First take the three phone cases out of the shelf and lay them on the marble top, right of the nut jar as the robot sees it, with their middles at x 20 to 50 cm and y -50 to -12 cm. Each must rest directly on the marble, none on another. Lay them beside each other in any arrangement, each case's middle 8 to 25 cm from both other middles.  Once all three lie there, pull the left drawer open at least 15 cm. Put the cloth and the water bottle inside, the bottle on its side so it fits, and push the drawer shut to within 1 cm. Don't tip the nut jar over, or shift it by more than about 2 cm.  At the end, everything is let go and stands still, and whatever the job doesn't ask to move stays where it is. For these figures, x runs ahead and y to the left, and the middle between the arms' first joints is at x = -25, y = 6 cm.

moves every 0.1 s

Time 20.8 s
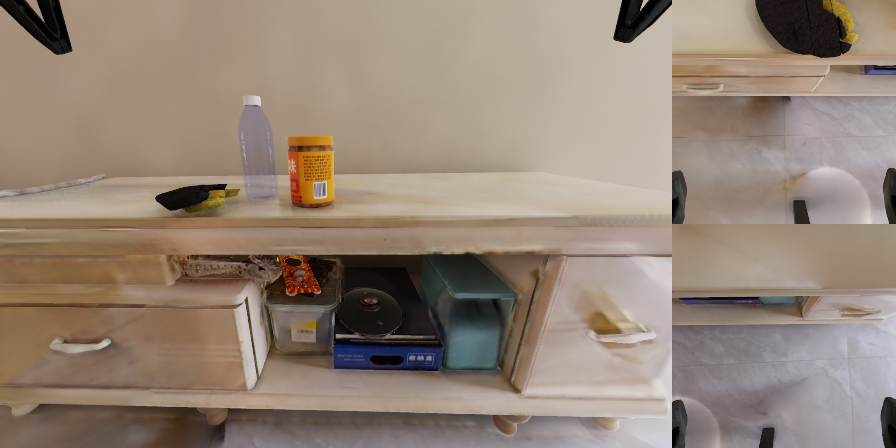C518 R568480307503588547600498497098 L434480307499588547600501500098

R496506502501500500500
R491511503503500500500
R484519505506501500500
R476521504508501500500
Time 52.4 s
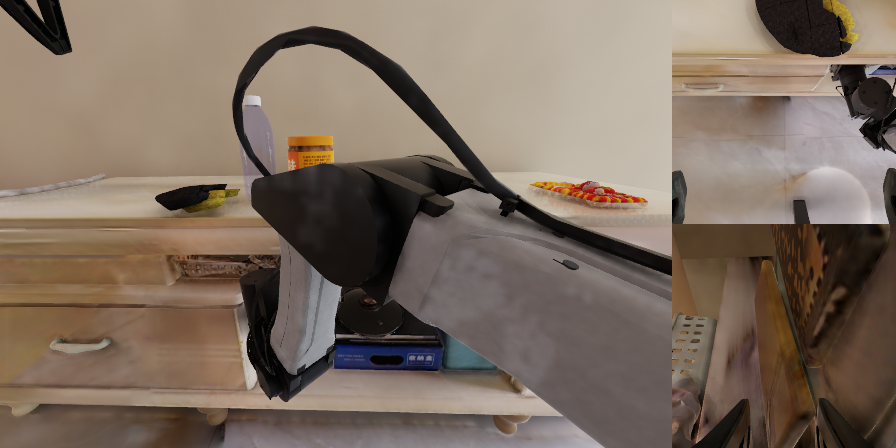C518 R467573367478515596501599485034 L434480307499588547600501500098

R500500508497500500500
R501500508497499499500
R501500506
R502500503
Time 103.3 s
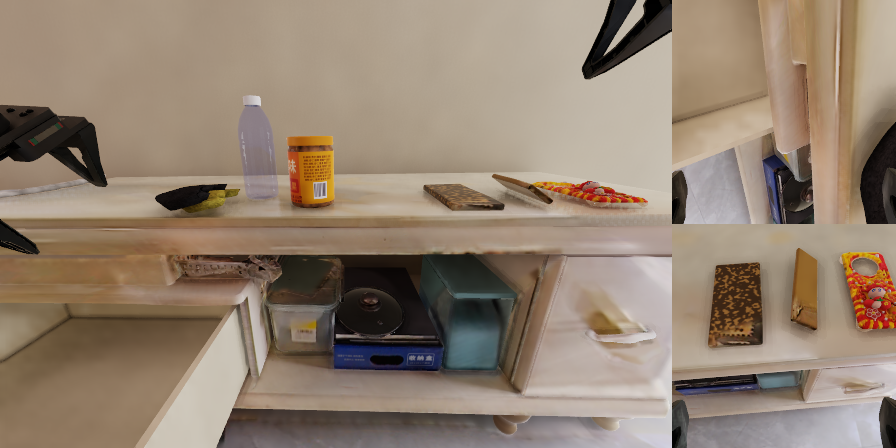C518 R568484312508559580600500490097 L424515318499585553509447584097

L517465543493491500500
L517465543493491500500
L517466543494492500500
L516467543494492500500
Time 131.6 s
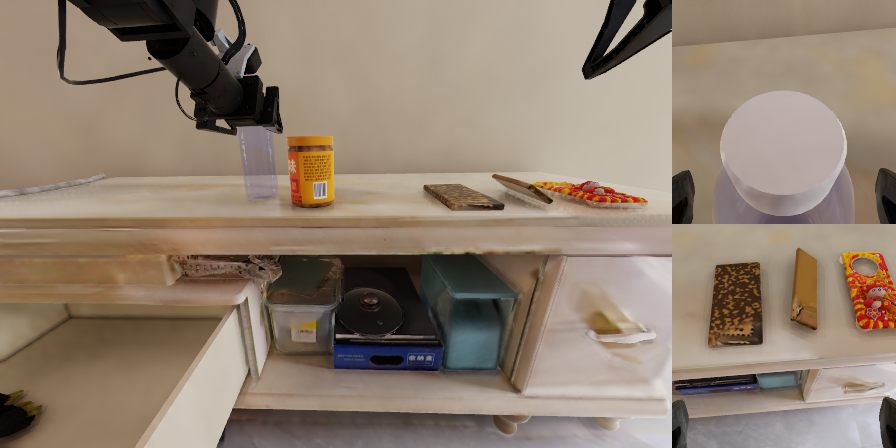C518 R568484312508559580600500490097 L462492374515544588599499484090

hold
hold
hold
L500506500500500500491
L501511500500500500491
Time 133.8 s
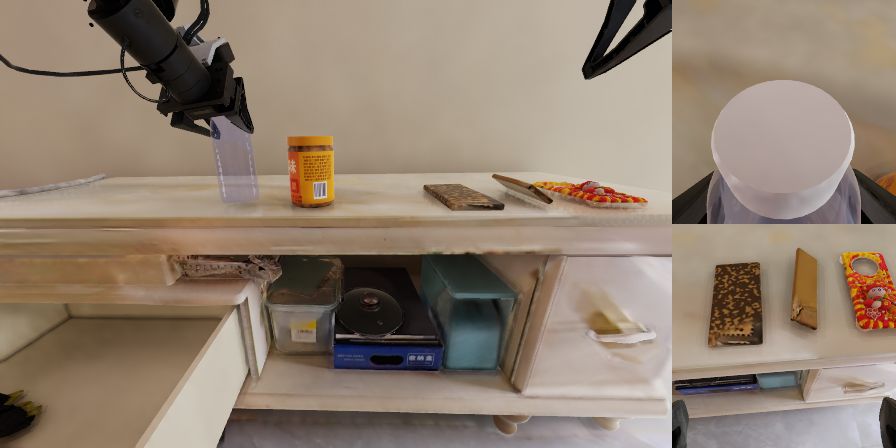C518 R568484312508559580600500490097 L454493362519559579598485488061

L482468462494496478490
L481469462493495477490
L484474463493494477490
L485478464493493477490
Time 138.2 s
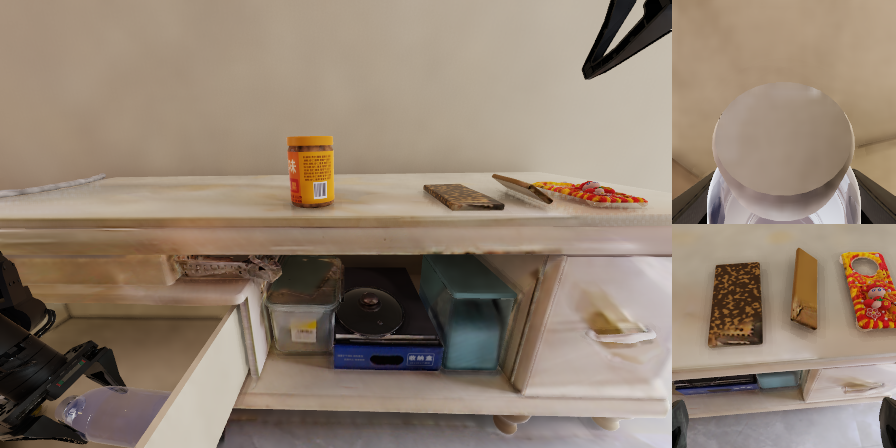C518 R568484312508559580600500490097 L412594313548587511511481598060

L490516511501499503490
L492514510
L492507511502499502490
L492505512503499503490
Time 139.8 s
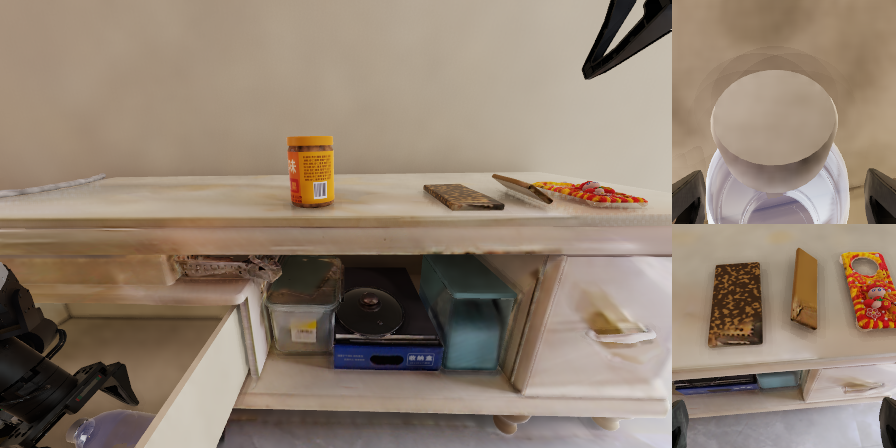C518 R568484312508559580600500490097 L411604314546588511512482598079

L493497510502499501500
L495498507
L498499504
hold
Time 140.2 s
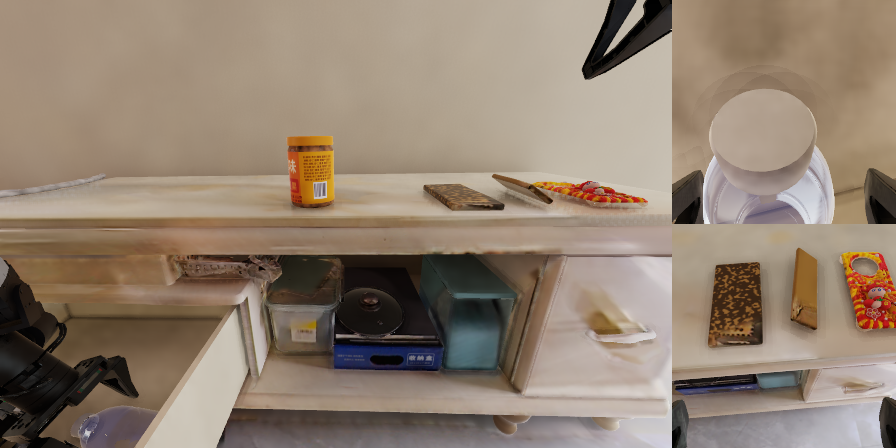C518 R568484312508559580600500490097 L409604316545588513511480597079

hold
hold
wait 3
L501493499
L500486499
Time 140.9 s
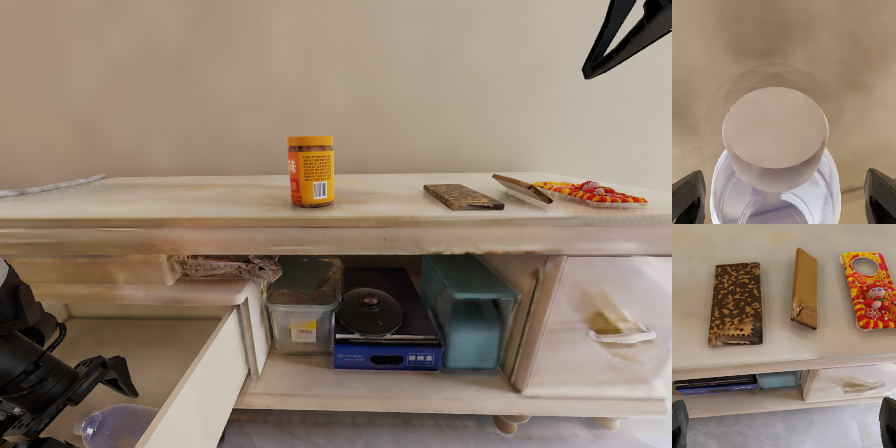C518 R568484312508559580599500490097 L409604316545588513511480597079

L500468497
L499450497501499501500
L494436497504497506489
L491433496505496511489
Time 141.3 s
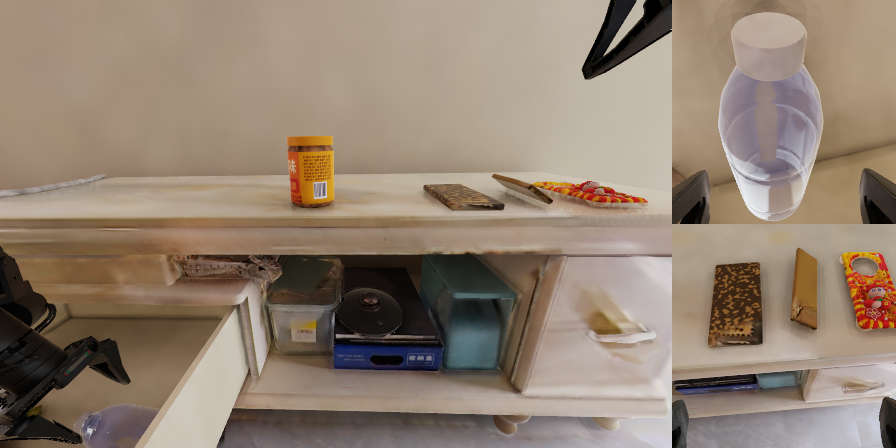C518 R568484312508559580599500490097 L410593315545588512511481598074

L490437487504493515474
L488443480502490519479
L486447475501488522470
L483449474501487524479
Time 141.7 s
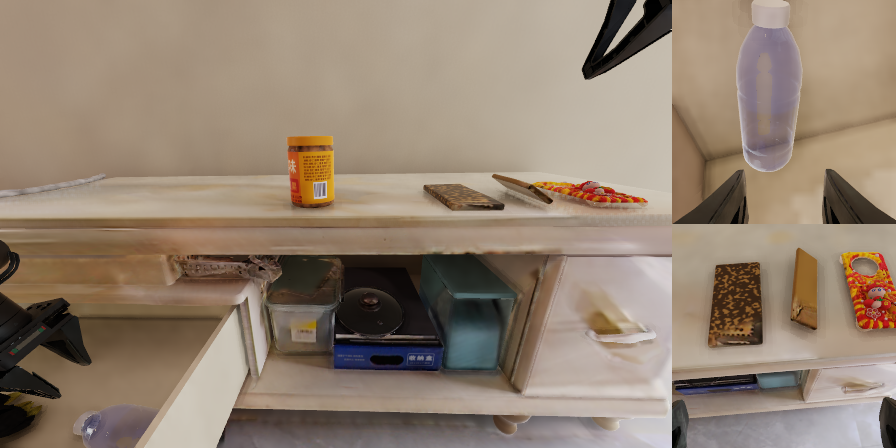C518 R568484312508559580599500490097 L408571310527594521506476597034

L482454466502487523476
L482460459503488522485
L483470454504490519486
L483478452504492517493
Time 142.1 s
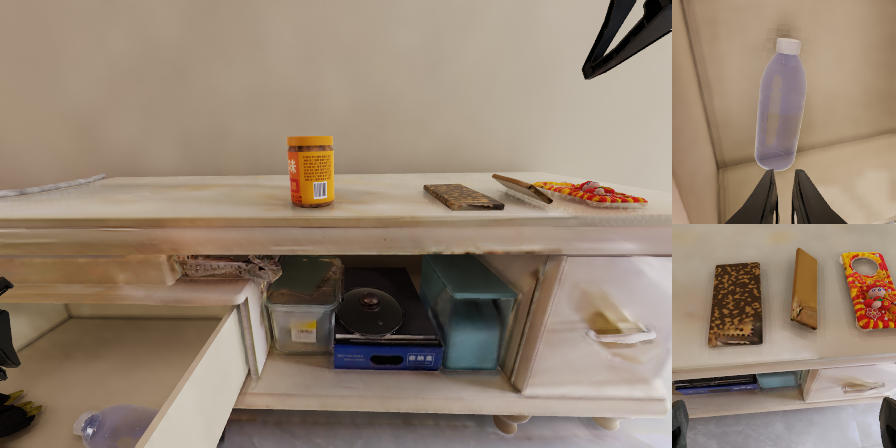C518 R568484312508559580600500490097 L404558300505595530500470596008

L486484455504495514500
L488491454504497513493
L488496454505498514493
L491500460504499512500
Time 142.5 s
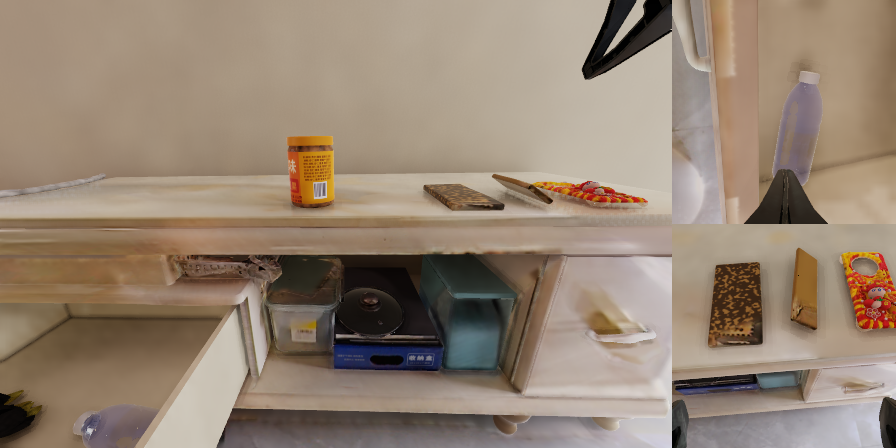C518 R568484312508559580600500490097 L401554288492593535497464593000

L493510464503501510500
L494520465503501509500
L498523468503502507500
L502530478502503505500
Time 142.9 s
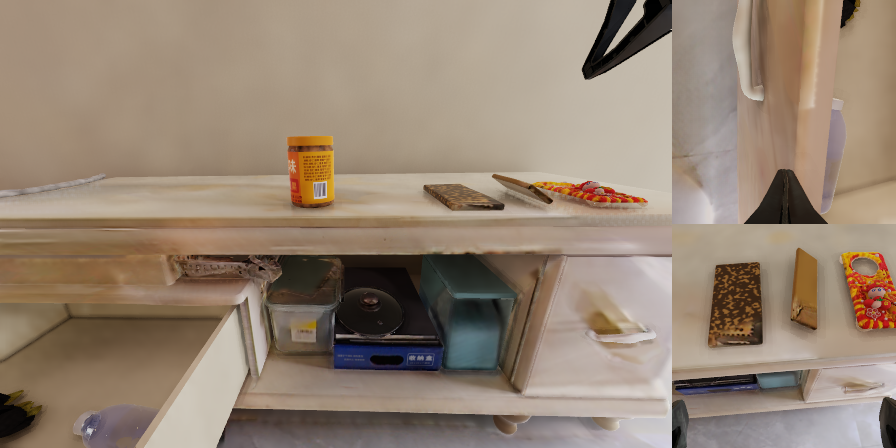C518 R568484312508559580600500490097 L397559276481590538495460592000

L502535488502504504500
L507537490499504500500
L511538494498503498500
L508535502
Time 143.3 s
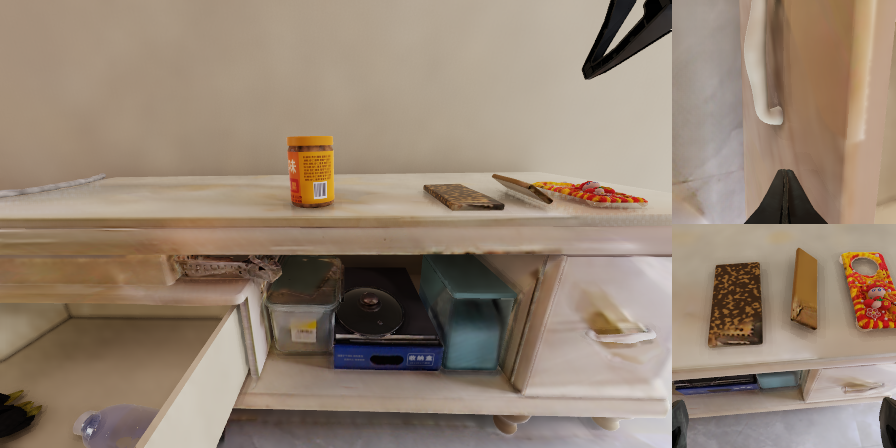C518 R568484312508559580600500490097 L395569275476588542500457590000

L510527509498502498500
L514519513497501496500
L508508522500499499500
L500503529503497501500
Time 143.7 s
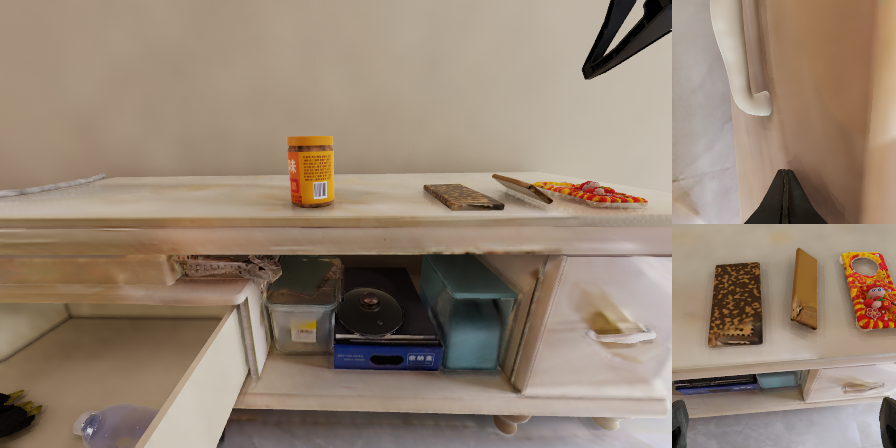C518 R568484312508559580600500490097 L399578281480589541502459591000

L496499537506496501500
L495494550511497501500
L495490553514498501500
L495489555515499501500
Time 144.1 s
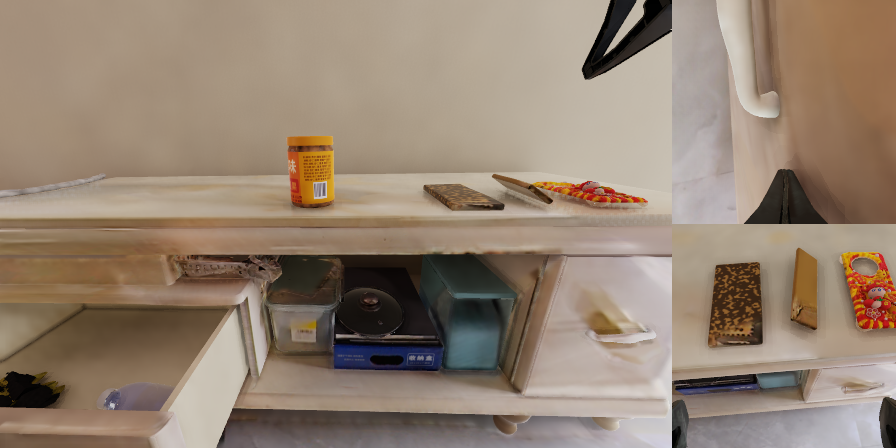C518 R568484312508559580599500490097 L399579292479587545501455589000

L495489555515498500500
L495489554515498500500
L495488555515499501500
L495488556515499501500
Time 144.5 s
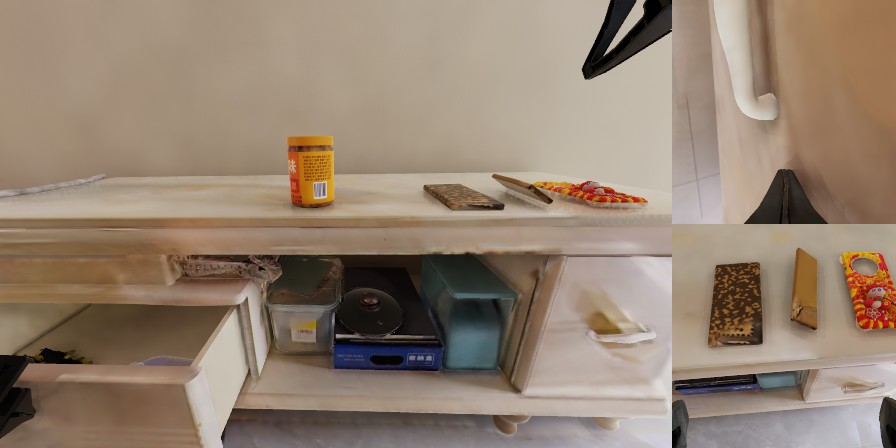C518 R568484312508559580599500490097 L399580306479582554500445583000

L495488554514499501500
L495488555514498501500
L495487555514498501500
L495487551513498502500
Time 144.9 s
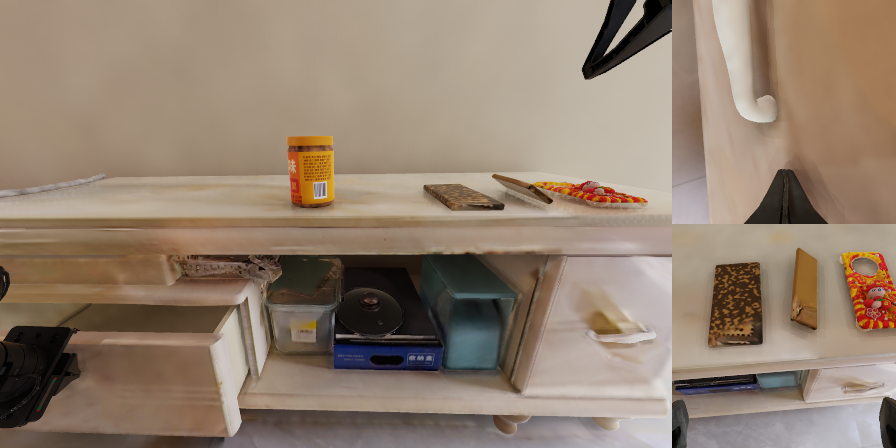C518 R568484312508559580599500490097 L399580320479576562499436577000

L494487546511498502500
L494486540509498502500
L494486534508498502500
L494486528507499503500
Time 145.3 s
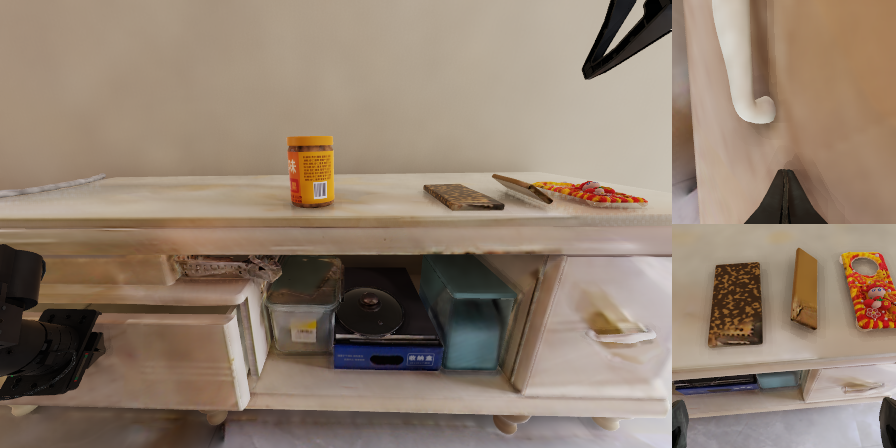C518 R568484312508559580599500490097 L399579330479572566498432573000

L494487525506499503500
L494487523505499503500
L494487522505499503500
L494487522504500503500
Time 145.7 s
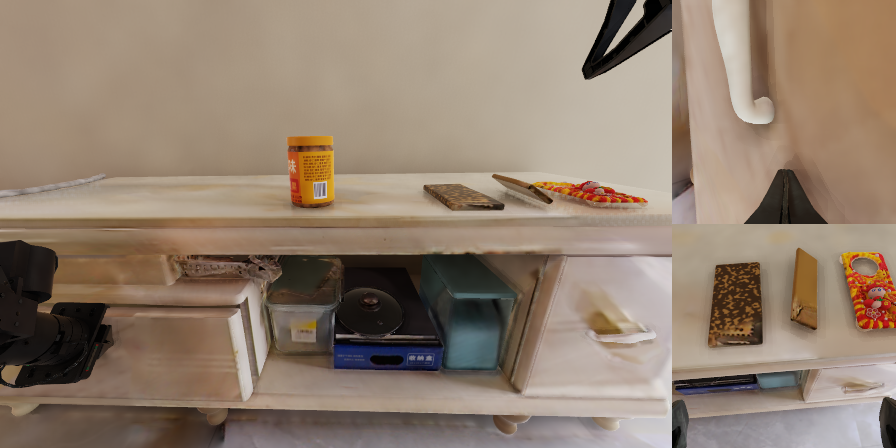C518 R568484312508559580599500490097 L399579333479571567498431573000

L494487520504500503500
L495487520504500504500
L495487520504500504500
L495488518504500503500
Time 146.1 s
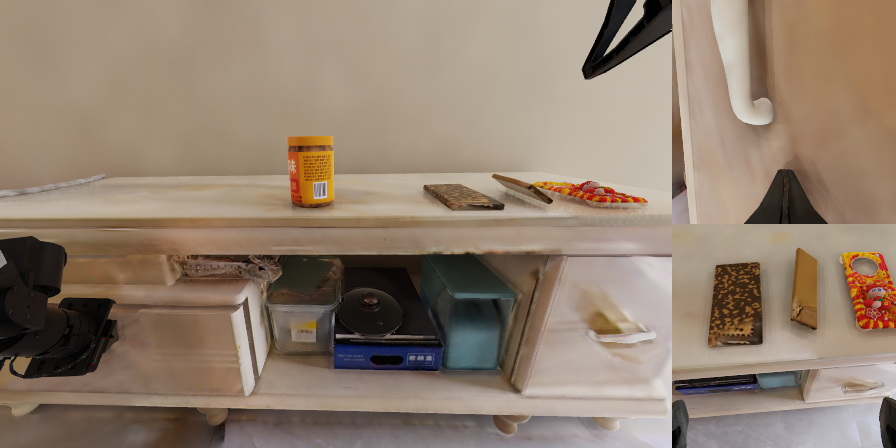C518 R568484312508559580600500490097 L399579336479571567498431573000

L494488515504500503500
L495488513504500503500
L495489512504500503500
L495489512504500503500
L495488512504500503500
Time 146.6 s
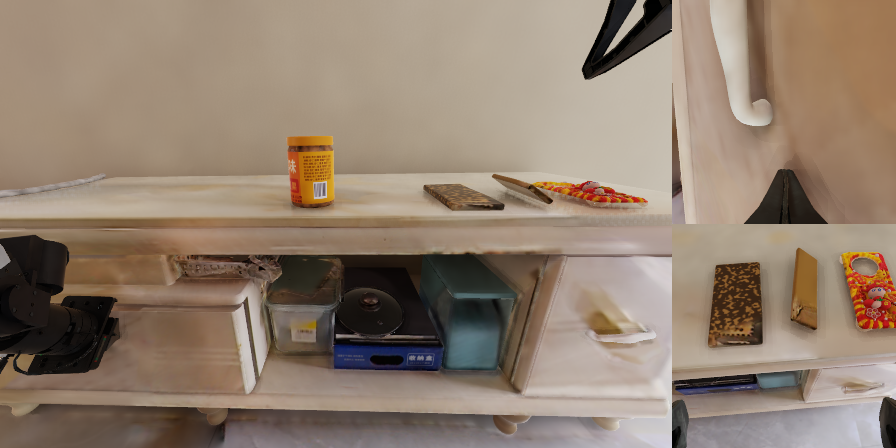C518 R568484312508559580600500490097 L399579337478571567498431572000

L496489511504500503500
L496490509503500502500
L497492506503500502500
L498494504
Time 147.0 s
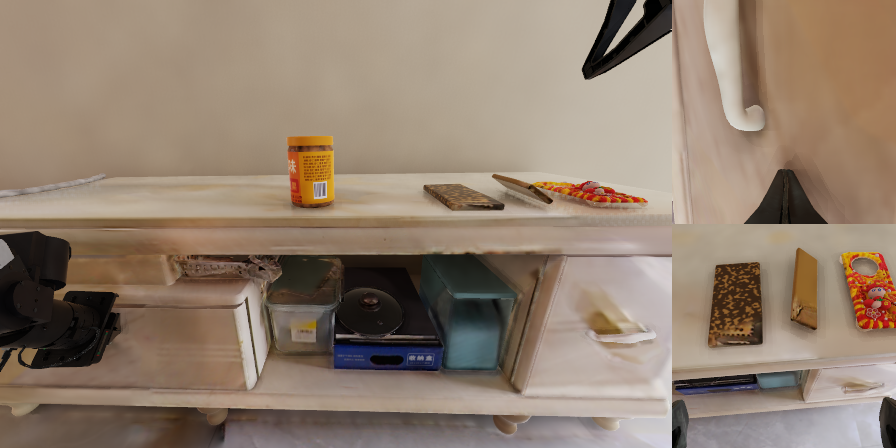C518 R568484312508559580600500490097 L398578338477570568499430571000

L499495503
L499495503
L500492498501500501514
L500489493501500501509
L502480480502500501527
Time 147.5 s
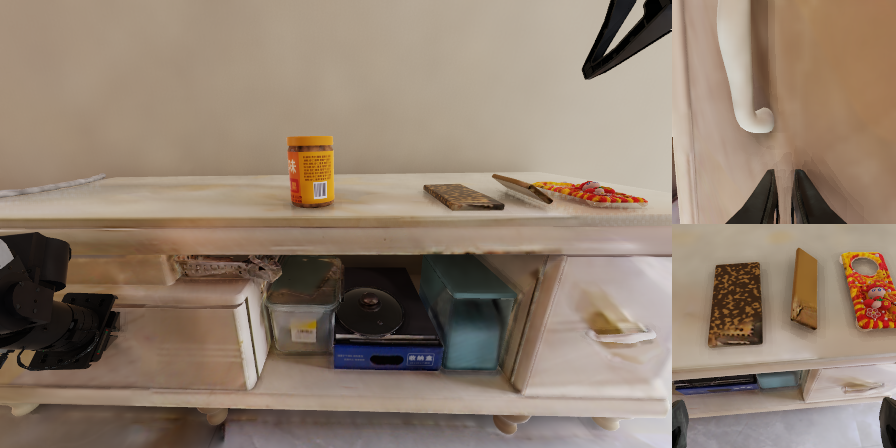C518 R568484312508559580600500490097 L397578338476570567499431572010

L503471468503501501520
L505468458502501500534
L506476450499501499523
L508492451495501498519
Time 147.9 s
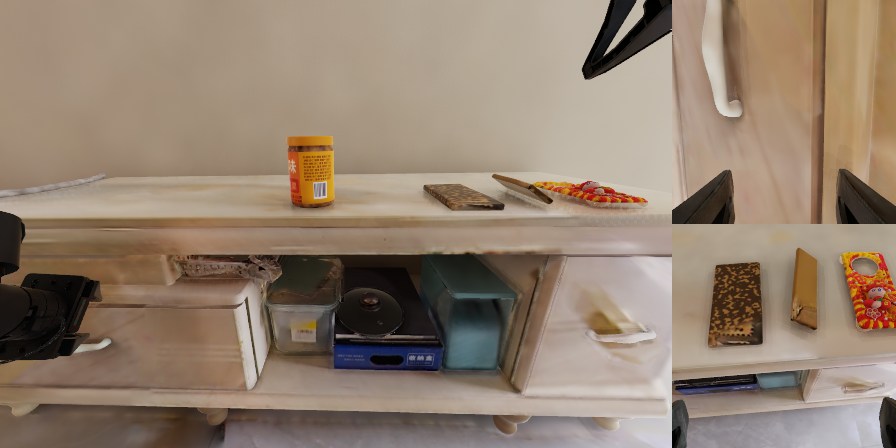C518 R568484312508559580599500490097 L397563330474563573501425566053

L509502458494502497509
L509509469494502497500
L508513475494501497500
L508515478493501497500
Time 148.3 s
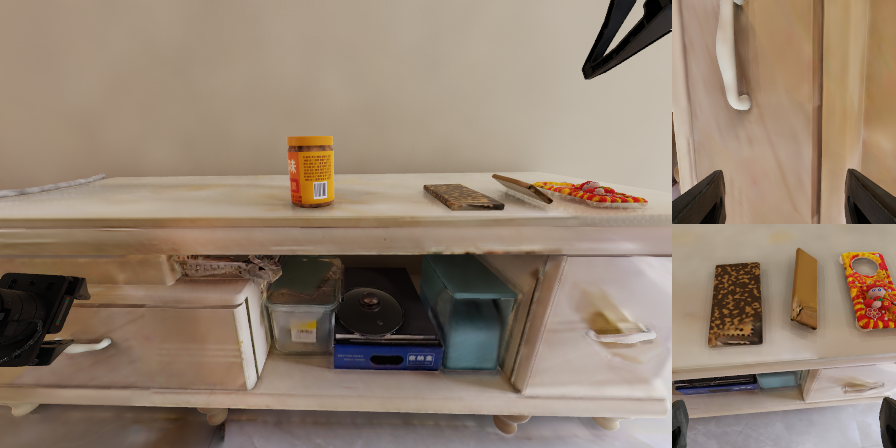C518 R568484312508559580599500490097 L398561327474563573502425566059

L508515478493500497500
L508514478493500497500
L507513479494500497500
L504510484496500498500
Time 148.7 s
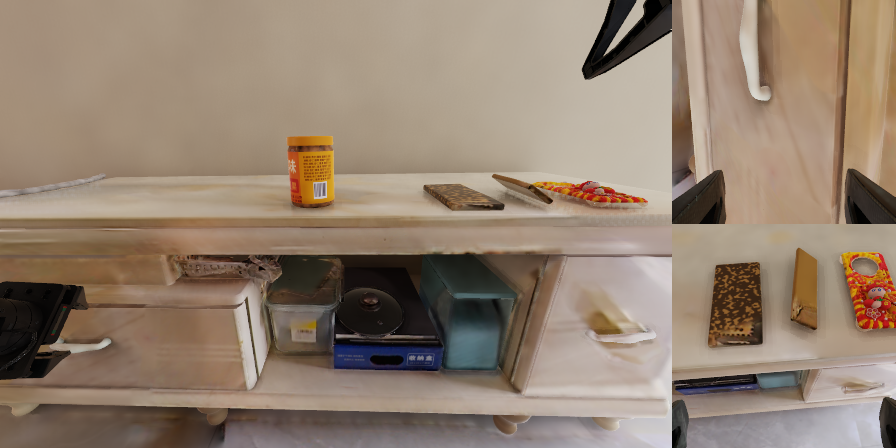C518 R568484312508559580599500490097 L399564323476567571500427569059

L502506491
L502503495
L501501497
hold
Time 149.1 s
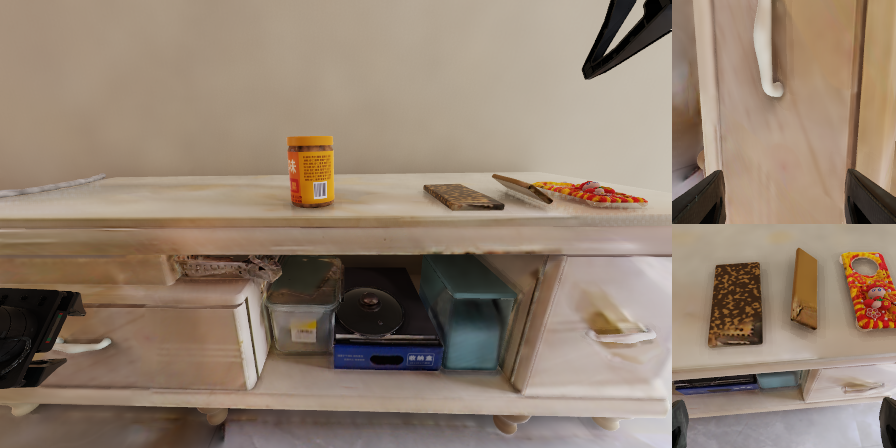C518 R568484312508559580599500490097 L400565321476568570500428570059

hold
hold
hold
hold
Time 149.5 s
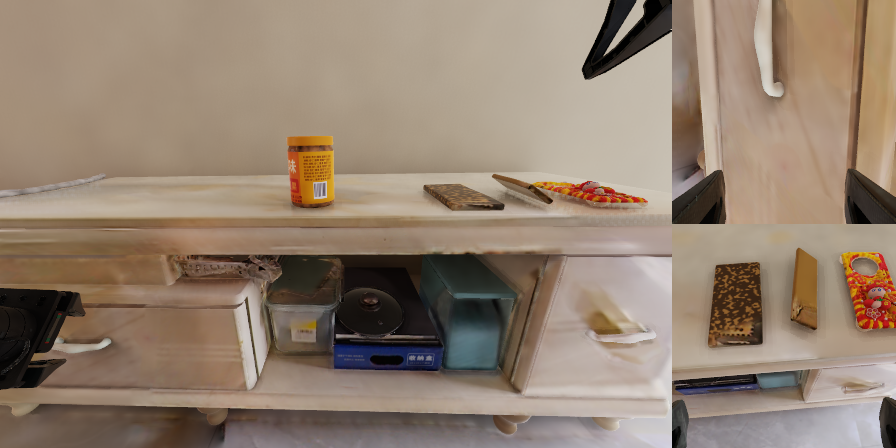C518 R568484312508559580599500490097 L400565321476568570500428570059

hold
hold
hold
hold
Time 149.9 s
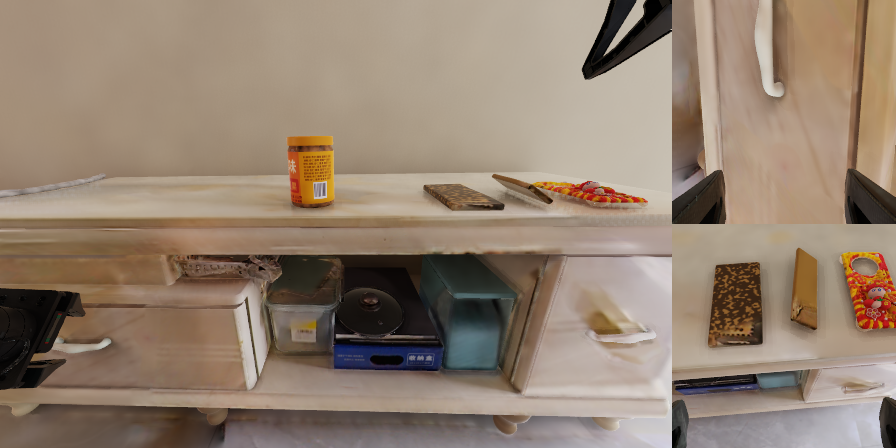C518 R568484312508559580599500490097 L400565321476568570500428570059

hold
hold
hold
hold
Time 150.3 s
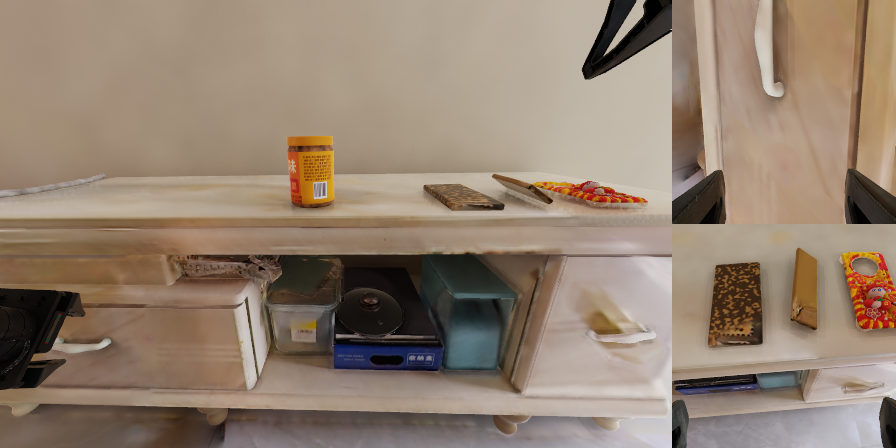C518 R568484312508559580600500490097 L400565321476568570500428570059

done
